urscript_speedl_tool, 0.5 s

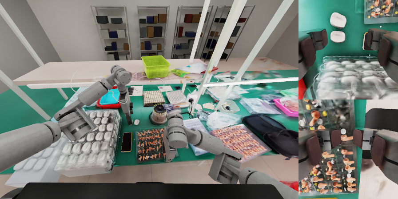R 117 800 279, 0 100 0, 1 0 -100, 27. L -164 682 542, 5 100 4, 6 4 -100, 102. Base. Camera 818, 0 65 76, 100 0 0

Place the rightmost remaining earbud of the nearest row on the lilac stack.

speedl(in_tool([0.065, -0.002, -0.080, -0.02, 0.02, 0.01]), a=5) # right
rq_move(188) # right
speedl(in_tool([0.000, 0.000, 0.000, 0.00, 0.00, 0.00]), a=5) # left
rq_move(1) # left
set_base([0.000, 0.000, 0.000])
